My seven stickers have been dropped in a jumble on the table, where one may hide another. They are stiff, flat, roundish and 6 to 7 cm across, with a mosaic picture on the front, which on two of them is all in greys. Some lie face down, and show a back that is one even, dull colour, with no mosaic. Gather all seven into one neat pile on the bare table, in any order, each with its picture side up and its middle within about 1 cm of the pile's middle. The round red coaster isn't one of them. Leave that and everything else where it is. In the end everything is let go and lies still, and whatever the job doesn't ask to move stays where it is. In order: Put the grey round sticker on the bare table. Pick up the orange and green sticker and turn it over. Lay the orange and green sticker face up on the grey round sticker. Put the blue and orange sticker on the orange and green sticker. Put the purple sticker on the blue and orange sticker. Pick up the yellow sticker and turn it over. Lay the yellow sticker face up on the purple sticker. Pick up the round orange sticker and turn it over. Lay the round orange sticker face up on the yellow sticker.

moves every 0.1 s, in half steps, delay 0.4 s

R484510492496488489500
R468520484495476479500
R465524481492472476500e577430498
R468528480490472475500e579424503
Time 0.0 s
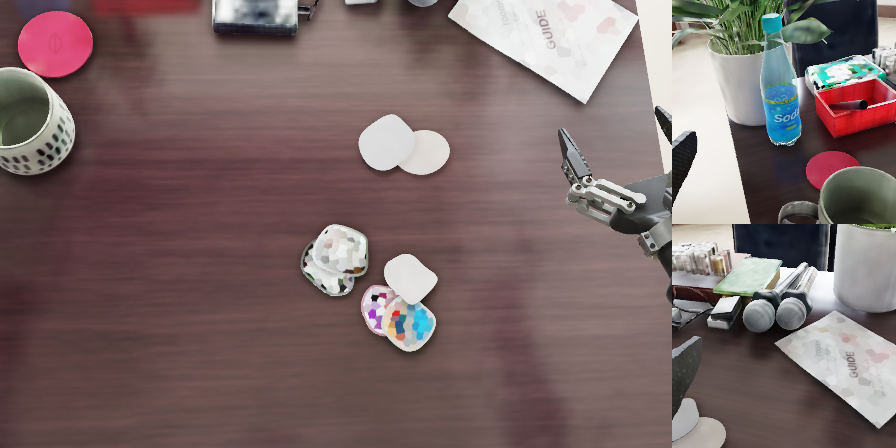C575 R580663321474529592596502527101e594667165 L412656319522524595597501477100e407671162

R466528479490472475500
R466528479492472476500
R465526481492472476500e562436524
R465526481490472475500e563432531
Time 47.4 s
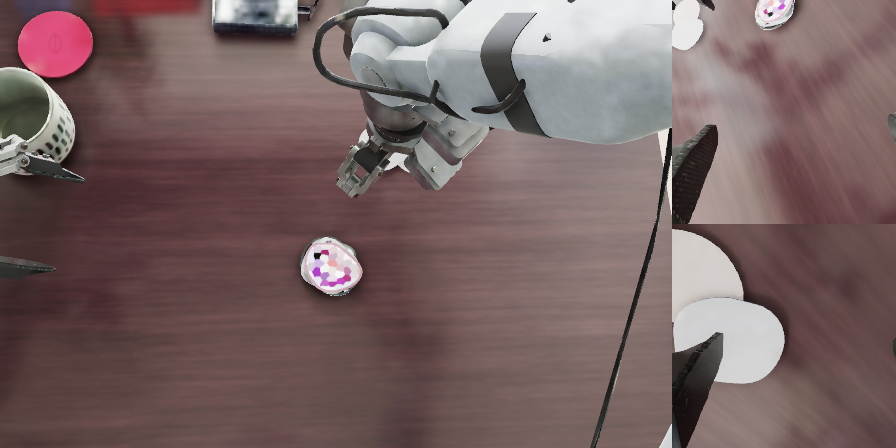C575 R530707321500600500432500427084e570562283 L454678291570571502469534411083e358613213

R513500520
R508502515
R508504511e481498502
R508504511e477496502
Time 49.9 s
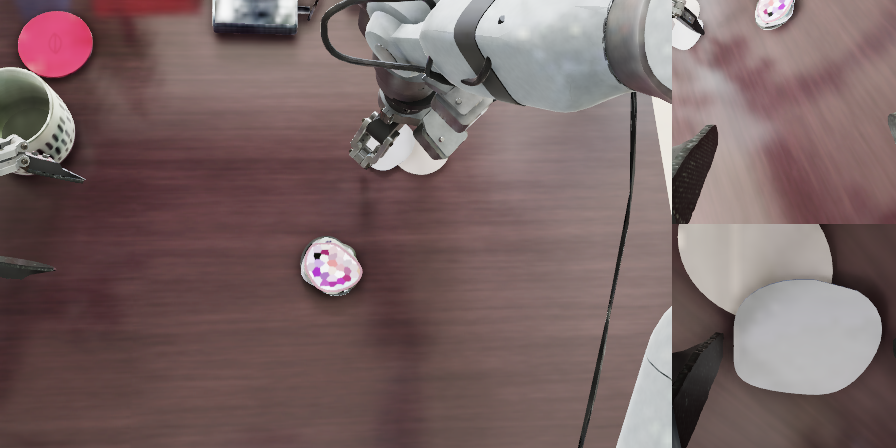C575 R533718330500600499431500427084e563568289 L454678291570571502469534411083e358613213

R500500500500500500485
R499502497500500500495
R499502497500500500495
R499502497500500500495
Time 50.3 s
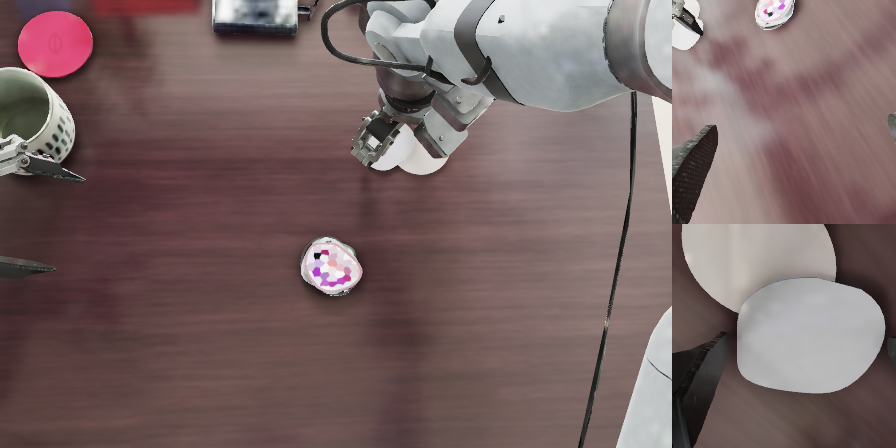C575 R533717331500600500431500427070e563568289 L454678291570571502469534411083e358613213

R499502497500500500505
hold
R497476496498502504490
R496450494498502508490
R492436494496506522490
R487440491490508533490
R489446490489510535490e556478467
R487446491491512536490e542476469
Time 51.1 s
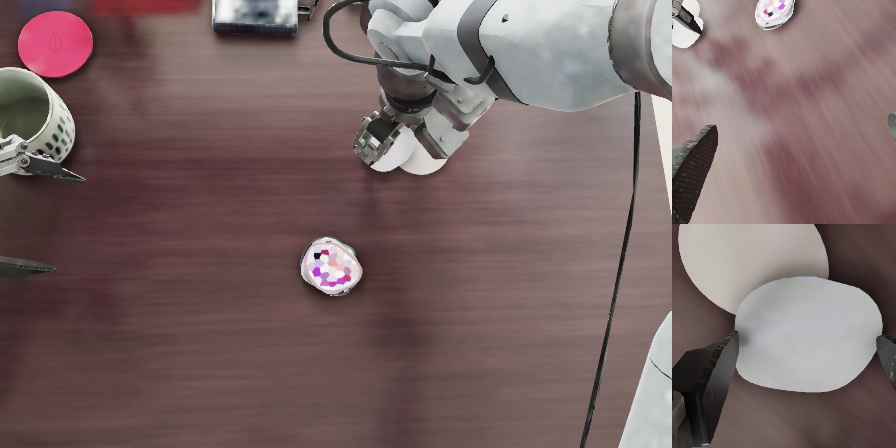C575 R533713330498600499431498428070e566566287 L454678291570571502469534411083e358613213

R487446489491512536490
R487448485491512536490
R482450482491510536490e544496475
R479450479491510536490e536498477
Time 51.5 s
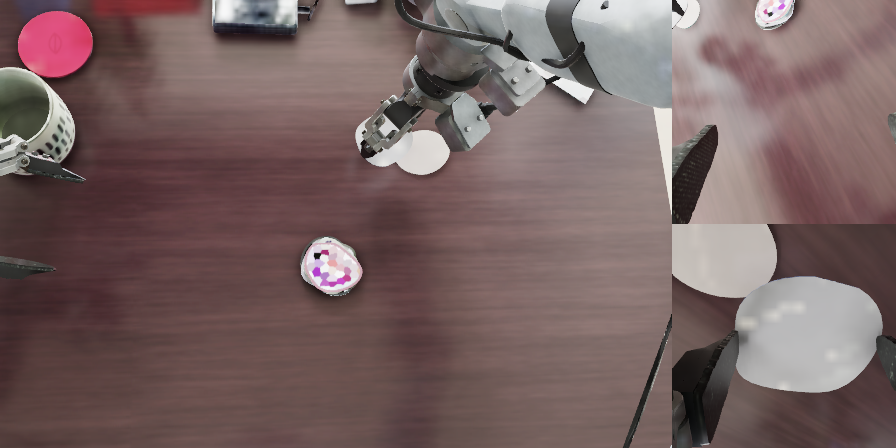C575 R529702327473596492430475433070e577562281 L454678291570571502469534411083e358613213

R482454478489510535490 L519488507498500486500
R480456477489510537490 L538478514494498472500
R475456479490510538490 L545480518490498466500
R474458476489510537490 L546482516490498466500
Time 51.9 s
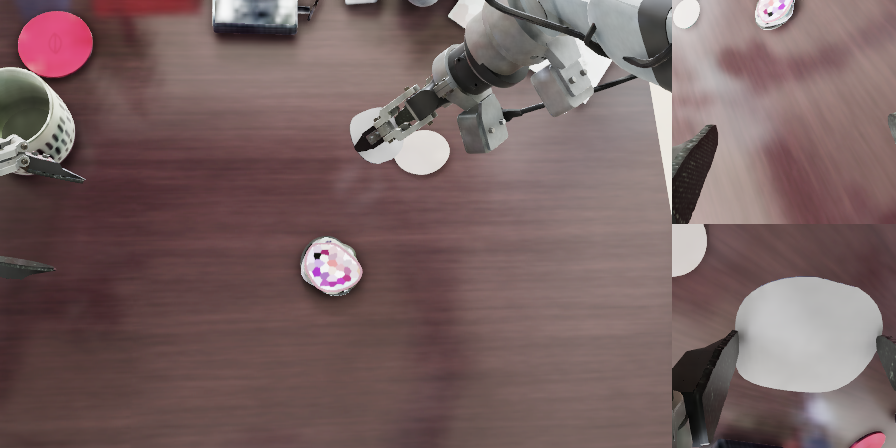C575 R526692323449585489435453440070e587561275 L454678291570571502469534411083e358613214

R471458472489510537490e538522485 L545482518490498466500
R469458473489510537490e538526485 L546482516488498465500
R472462471489510537490 L547484517488496465500
R469462472488510539490 L548486515489496468500
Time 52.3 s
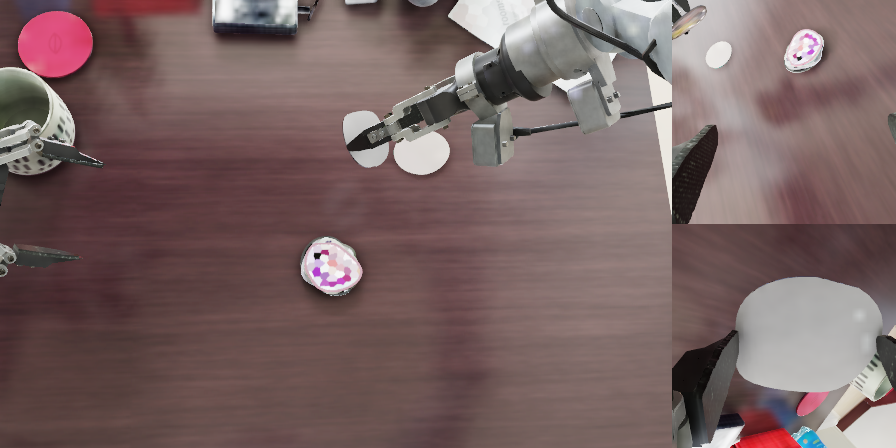C575 R521683318428568487446433449070e597565271 L463672294585553500477536409083e358616217

R465462472488510539490 L549488513489498468500
R464464473489510537490 L550486511488498465500
R463466471489510537490 L550490511488498465500e520562528
R460464472489510537490 L551492510490498466500e524570523
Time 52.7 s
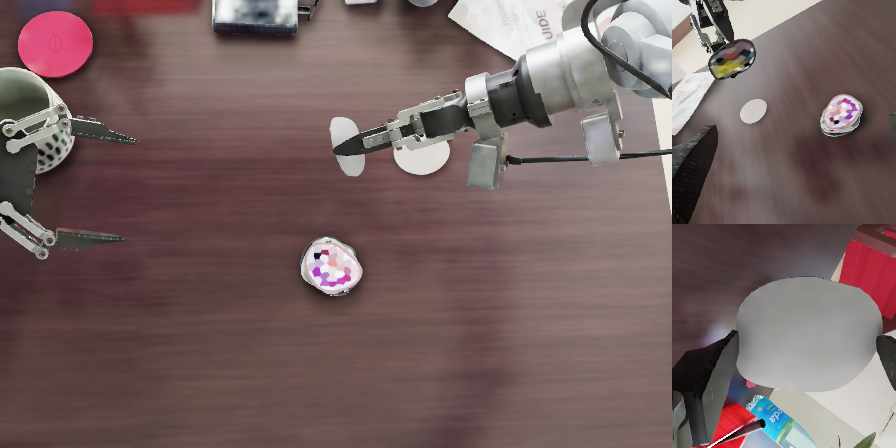C575 R516674313412545488463417458070e605571268 L473666298595531499488534407083e360623223

R459468471488510539490 L553492510491498464500
R457470474488510539490 L554496509489498463500
R461480479489508532490 L551502505492498480500
R469486487493504523490 L542510501496500496500
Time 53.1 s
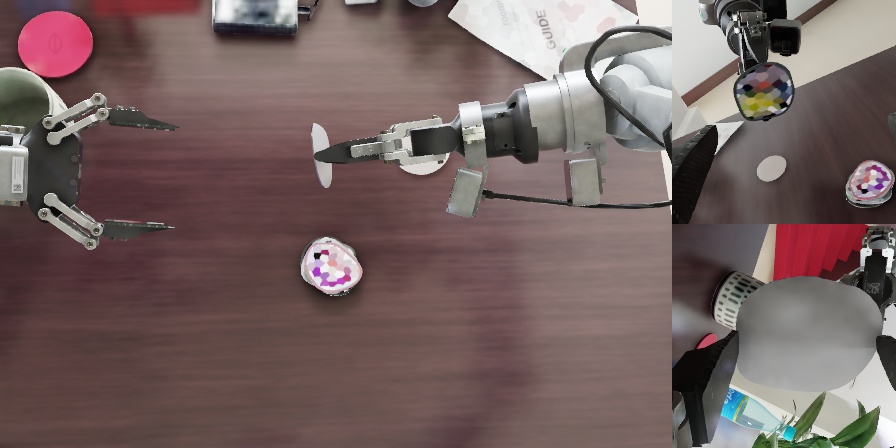C575 R508667308402520493483407467070e611580268 L484663300600506498496529404083e364633229

R475490492496504518490 L533500501e516536499
R480492495497504516490e506538505 L531498500e517538497
R485494495496502512490e509532500 L521496499
R494494499497502505490 L516498499
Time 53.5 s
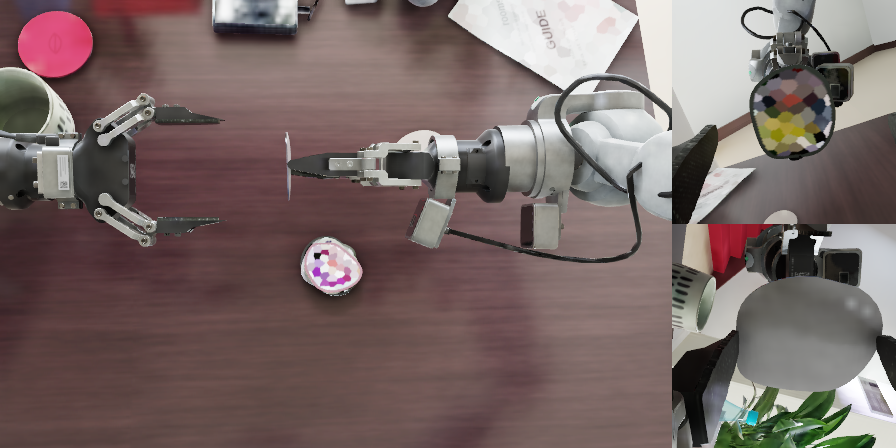C575 R501663304400498498503404473070e613590269 L493662301600491500502525403083e368643233

R497494501 L516498499
L519498498
L519498498e511522496
R501496503 L519500498e512524495
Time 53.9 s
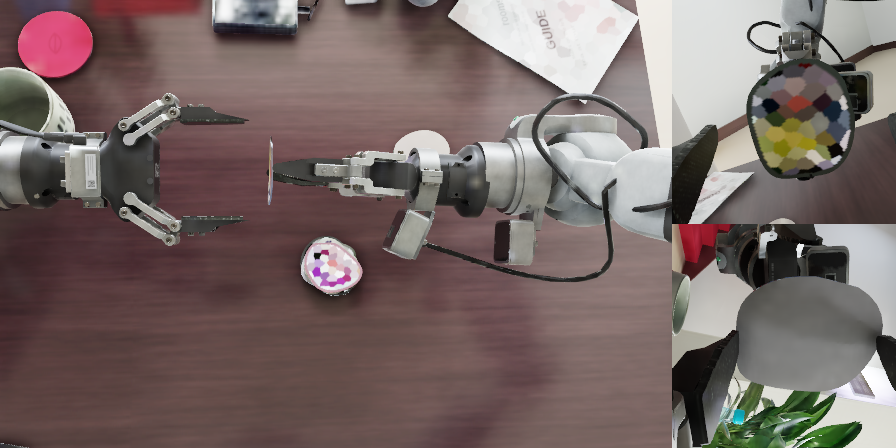C575 R498662304400490500509404475070e613595270 L498662302600491499501525403083e371648233

R501496503e509510491 L513496497
Re509510491 L505498498
hold
hold
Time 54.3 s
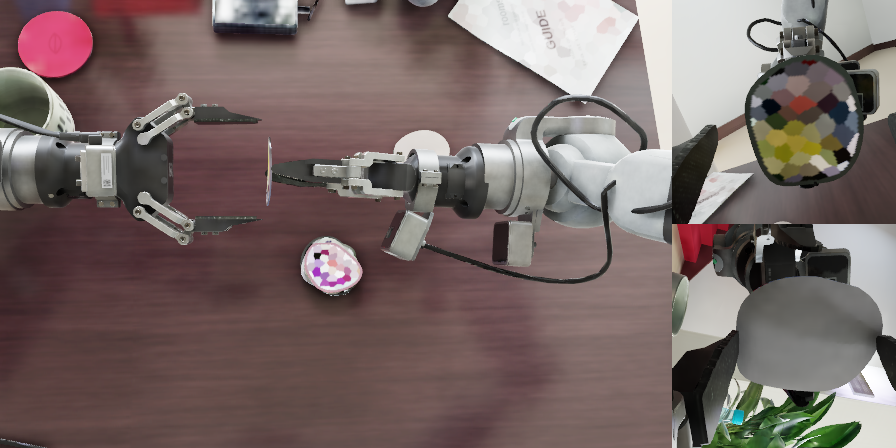C575 R498662303400490500509403476070e614595270 L501663302600491499501525403083e372650234

hold
L503500499500500500471
L503500499500500500471
L503498499500500500479
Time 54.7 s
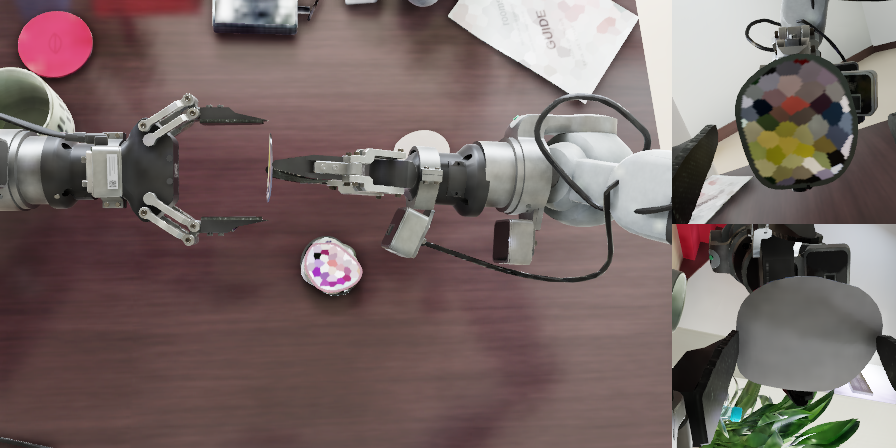C575 R498661304401490500510404475070e615596269 L501662302600491499501525403083e373652234

L501498498500500500494
L501498498500500500495
L501500498500500500495e503510495
L501500498500500500495e503510495
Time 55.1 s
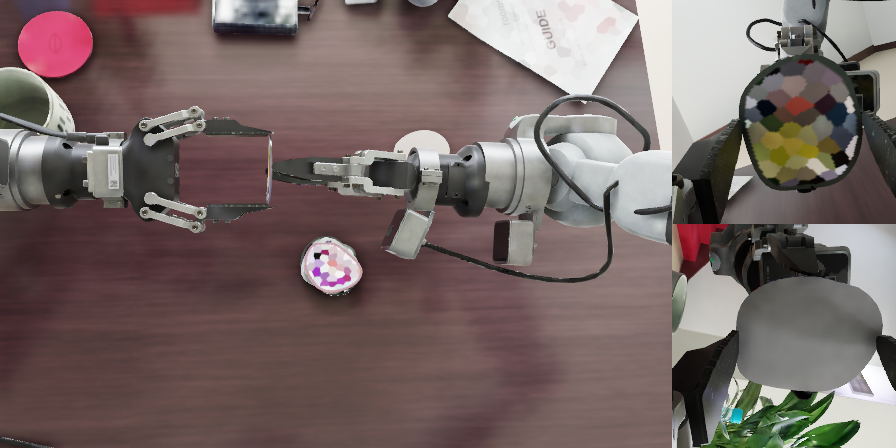C575 R498661304400490500510404476070e615596269 L502662302600491499501525403060e373652233

L501500498501500498505
hold
hold
hold
hold
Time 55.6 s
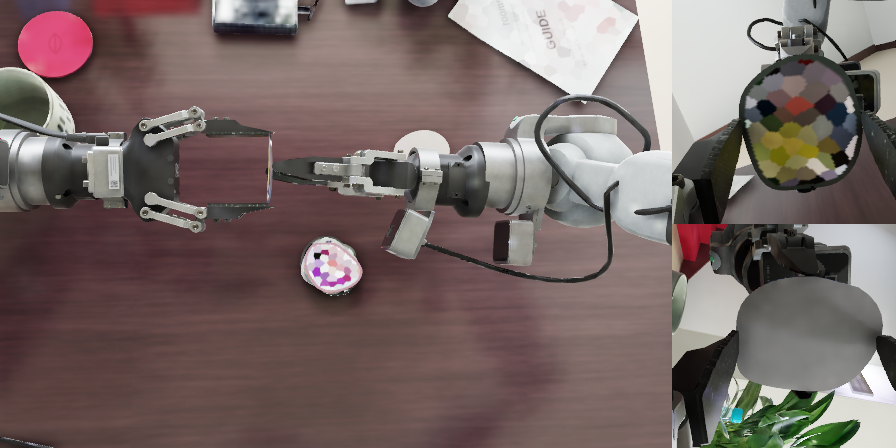C575 R498661304400490500510404475070e615596269 L502662302600491500502525403060e373653233

hold
R500502500500500500522 L500500500500500500490
R502502501500500500522
R526504502501500498517 L479506497502500505490
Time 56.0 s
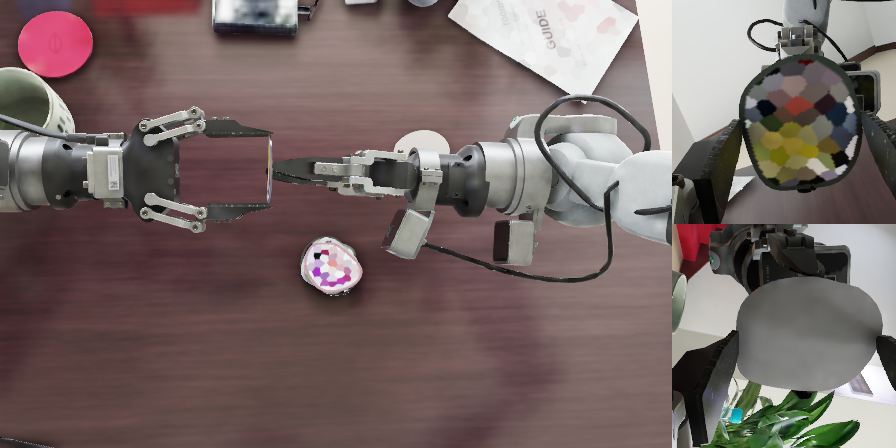C575 R498661304400490500510404475070e615596269 L502662302600490500502525403060e373653233

R551506505501500494505 L458514495502502510490
R564510511499500479500 L469526496505504522490
R561512512501500467500e535456437 L491536496506504532490e490484497
R560508514502500463500e533452434 L507534490507506535490e496488507
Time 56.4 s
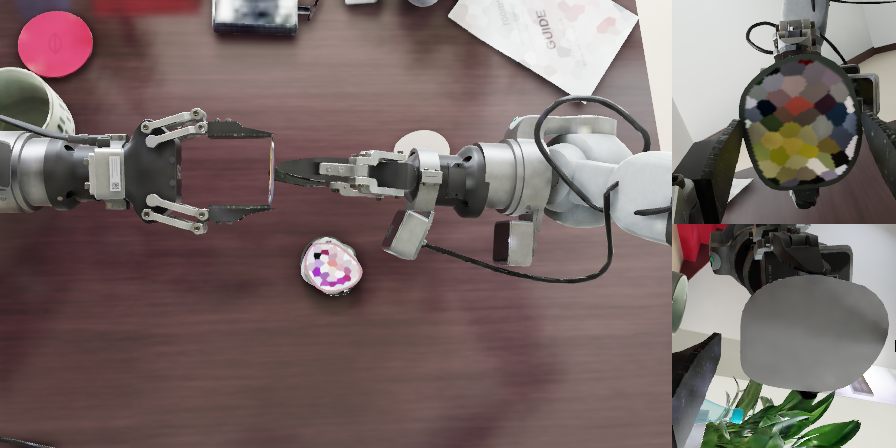C575 R500662303400490500509403476090e616595267 L501663300600491499501525403060e373652233

R558508513500502464500 L515530487506508534490
R556512514501502462500 L521530490507508535490
R556514512501500462500 L522528491507508535490
R556516514501500462500 L525528490507508535490
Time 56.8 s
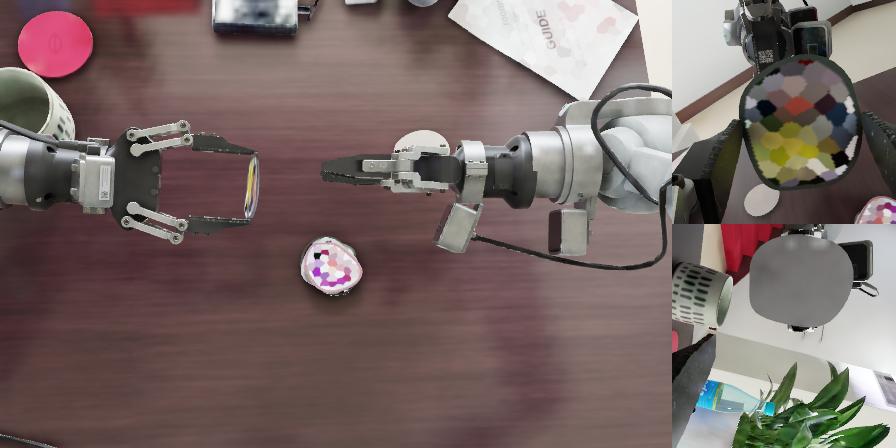C575 R512666305401511500489403477090e621589259 L498671298599512495492528404060e371648233

R555518516501500462500e471430495 L525528490507510535490
R553518515501498462500e455418509 L526528488507510535490
R556524517499500462500 L525530490507508535490
R557526519499502462500 L525530490507508535490e532506553
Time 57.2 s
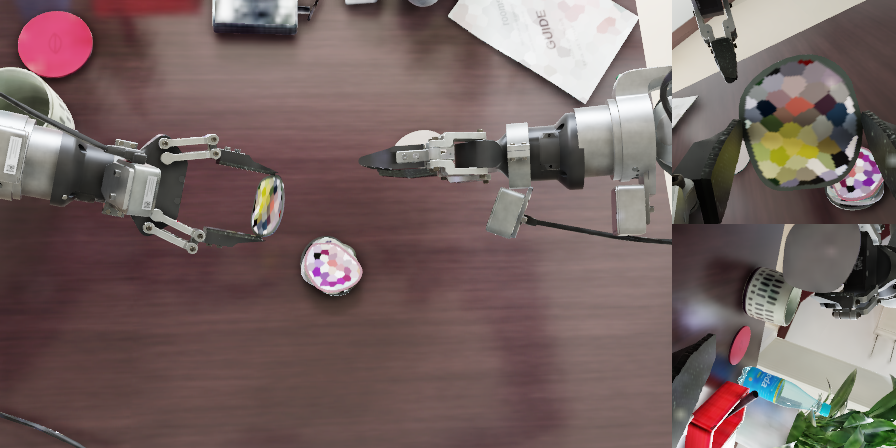C575 R522669308406535500466409478090e622580251 L501678296593534491481528406060e371647237

R556524518501500462500e434426521 L525530490507510535490e538508559
R553524519501500462500e416422530 L526528493508510533490
R556528518500500460500 L525532494508508533490
R556530517499500462500 L523534494507508535490
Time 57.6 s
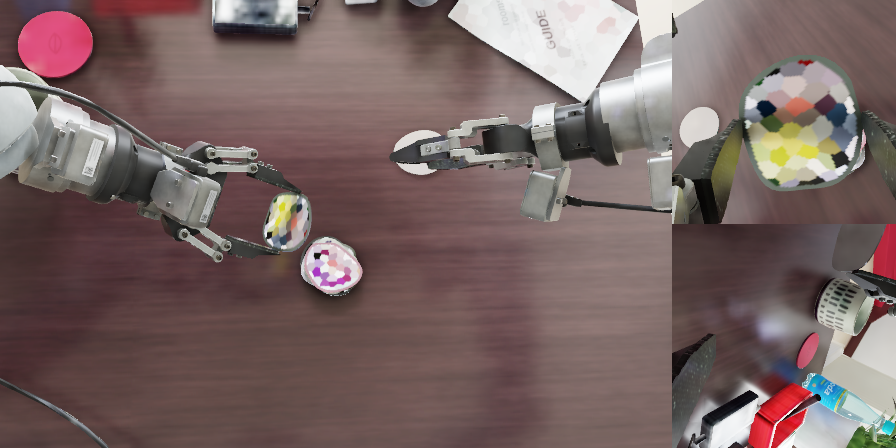C575 R533675311419559500443421478090e615566252 L506686294581558488468525409060e376646247

R553528519499500462500e412454534 L522534491506510537490
R551530518499500462500e397456541 L521534495507510535490
R554534518498500459500 L517538497507508535490
R548542515497502461500 L513542500506506537490e566444579
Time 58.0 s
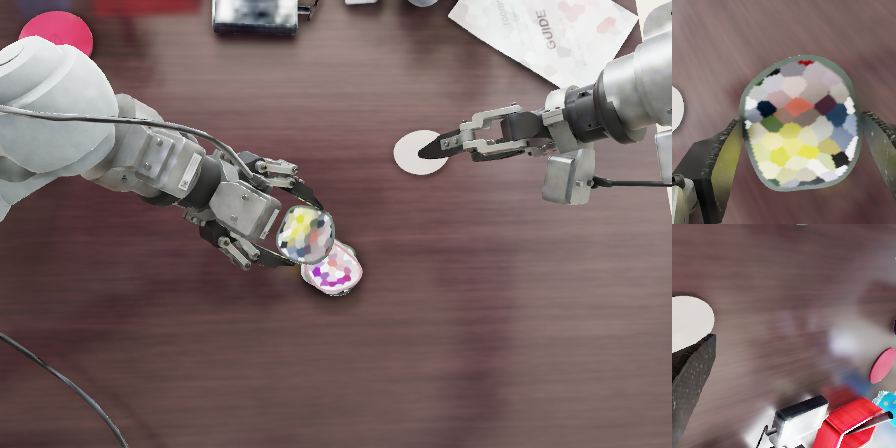C575 R544681315441581499421442479090e599553257 L511694292560579487455519413060e386646261

R539542512497500465500 L513540500506508534490e569434577
R521526503499498479500e437496529 L504526506505504522490
R506510501499498493500e462496515 L499526506505502522490
R505502498 L499530506505504527490
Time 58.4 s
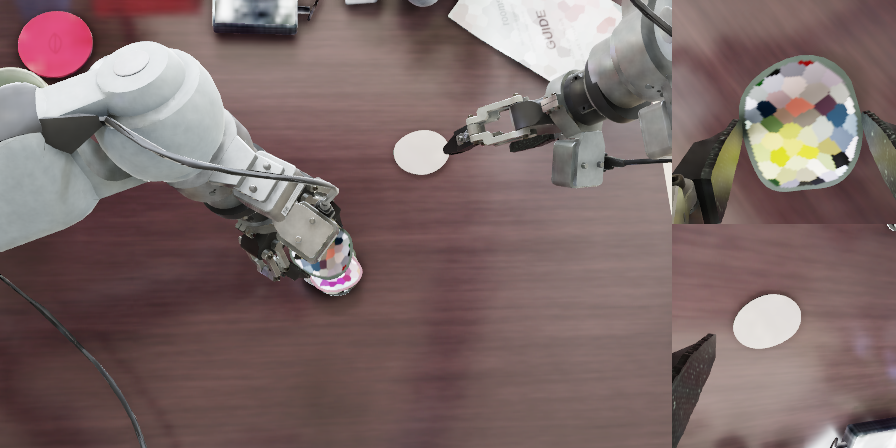C575 R554688319466594499408467480090e582547264 L515702290538592487446510417060e398641275

L505526503505506522490e567374560
L500524509505500513490e541384543
L480522528509500513490
L490520511503498508490
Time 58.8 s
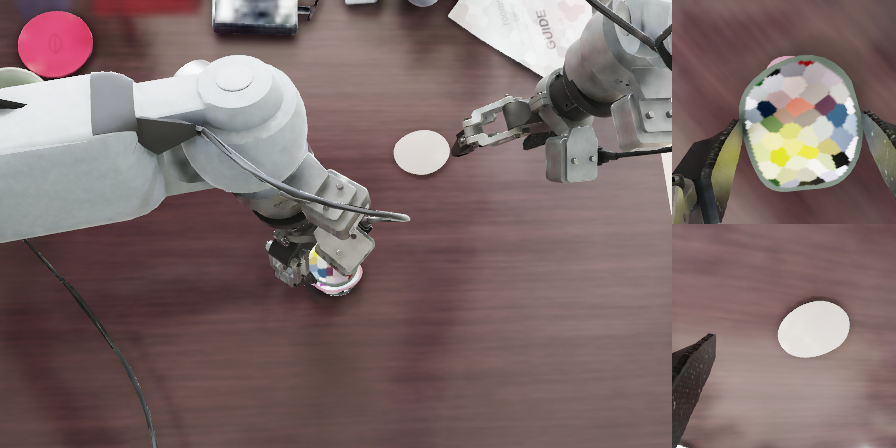C575 R557692320475597498405475479090e573546268 L516707289521597488440503420060e409631286

L499516506
L497516510503498504490e512498504
L496516507500498504490
Re490498502 L497514505
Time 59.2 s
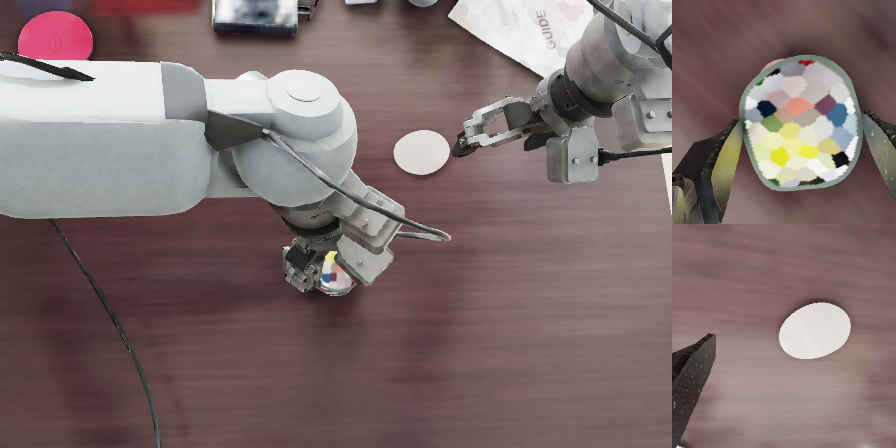C575 R557692320475597498405475479090e573546268 L517711289514598489439500421060e417618292

Re490498502 L498508508
L497504505
L498502504
L498502504
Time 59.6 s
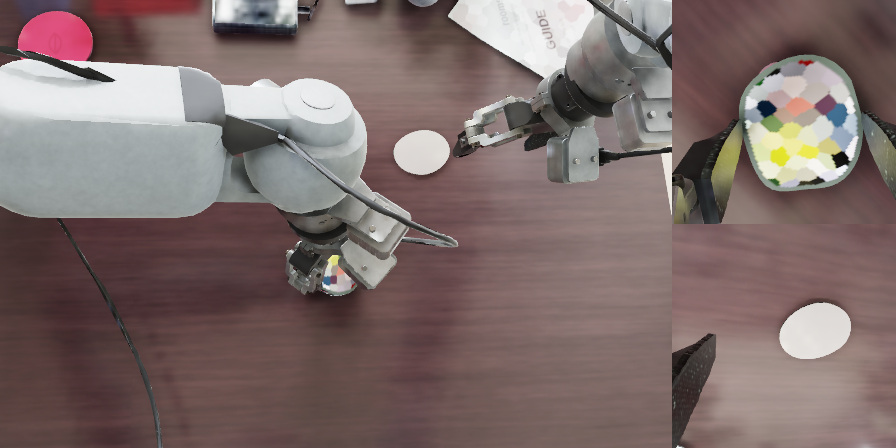C575 R557692320475597498405475479090e573546268 L517714289512599490439499421060e419617293

L498502504
L498502504
L498502504
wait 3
R498500499500500500494 L499498502502500501525
R498500499500500500494 L499498502502500501525
R500500500500500500495 L486474502501502498519
L476452499501500498506
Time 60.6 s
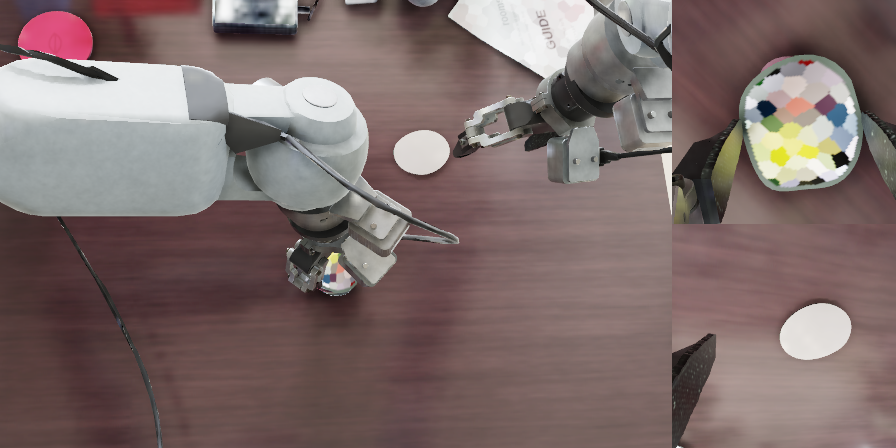C575 R557692320475597498405475479090e572546268 L517715290512599490440499420060e419617293

L459444502503498490500
L451450500502496483500
L440458499501494480500e394472448
L443460499501496480500e399470439
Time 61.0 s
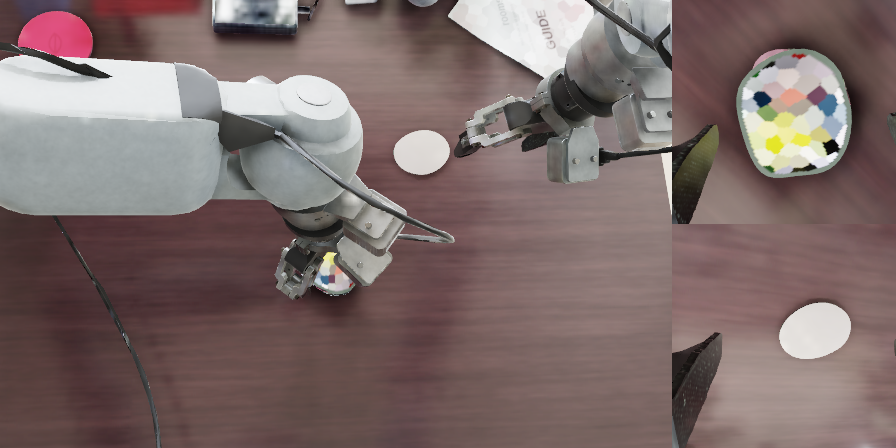C575 R557692320475597498405475479085e572546268 L513711290512599490440499420083e414615291

L434464499503496481500
L434468499503494481500
L462478497502496487500
L462476499502496487500
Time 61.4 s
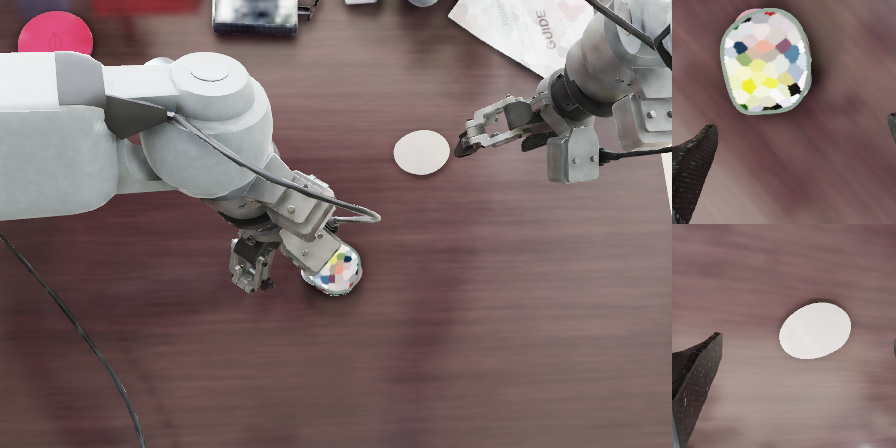C575 R557692320475597498405475479085e572546268 L503702291525596491443507418083e397611282

L450472498502496483500
L432470502501494480500
L461480498502496487500
L460480500502496487500
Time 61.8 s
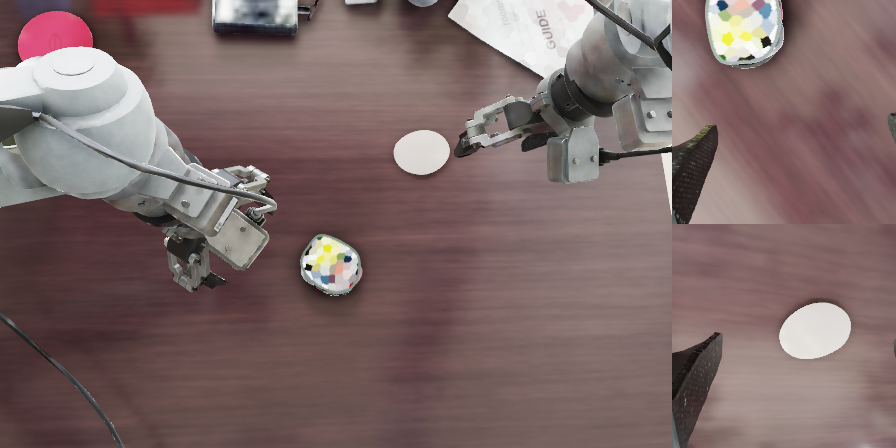C575 R557692320475597498405475479085e572546268 L493698290535593493447514417083e380609268

L451474496503496481500
L431472504501492480500
L461482498499496488500
R489508508500500496500 L459480502501496489500
